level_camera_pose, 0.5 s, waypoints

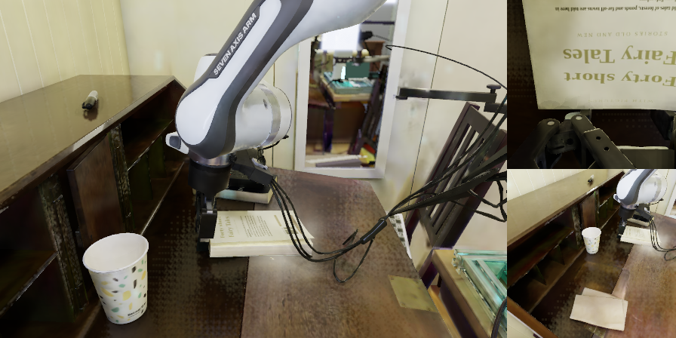R -102 412 596, -16 99 -3, 19 0 -98, 60. Camera 428, 0 41 91, 100 0 0
R475603399484599497519500402060

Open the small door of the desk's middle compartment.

R472597399484599497520500402060
